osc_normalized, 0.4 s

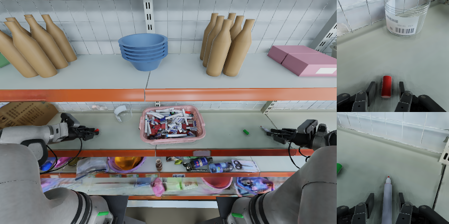R 400 -613 15, 71 43 -56, 52 -86 -1, 45. L 401 464 14, 59 -42 -70, -58 -81 0, 45. Camera -29 2 622, 70 1 -71, 1 -100 -1

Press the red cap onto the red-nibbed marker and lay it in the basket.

[0.000, 0.000, 0.000, -0.004, 0.000, 0.002, 0.97, 0.000, 0.000, 0.000, -0.002, 0.002, -0.009, 0.97]
